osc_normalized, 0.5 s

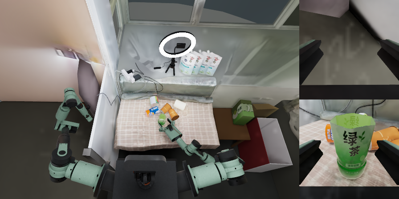R 439 -128 92, 82 49 -30, 51 -86 -1, 74. L 404 449 235, -1 0 -100, -72 -70 1, 75. Camera -117 -8 1368, 51 0 -86, 1 -100 1

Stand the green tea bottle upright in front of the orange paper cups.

[-0.311, -0.165, 0.157, -0.002, 0.002, -0.002, -1.00, 0.000, 0.000, 0.000, 0.000, 0.000, 0.000, -1.00]
